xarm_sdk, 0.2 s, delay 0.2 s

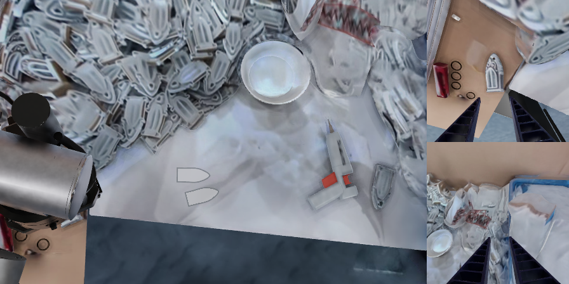R 438 -225 275, 80 11 -58, 12 -99 -2, 31. L 204 350 52, 0 0 -100, 49 -87 0, 48. Camera 144 235 832, 23 -12 -97, 8 -99 14
right.set_servo_cartesian([438.4, -225.0, 274.9, -178.3, -54.3, 5.7])
right.set_gripper_position(253)
left.set_servo_cartesian([203.7, 350.2, 51.5, 179.9, 0.2, 29.4])
left.set_gripper_position(393)

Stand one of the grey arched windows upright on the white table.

right.set_servo_cartesian([438.4, -225.0, 274.9, -178.4, -54.2, 5.8])
right.set_gripper_position(244)
left.set_servo_cartesian([203.9, 351.1, 47.5, 179.9, 0.2, 29.4])
left.set_gripper_position(384)
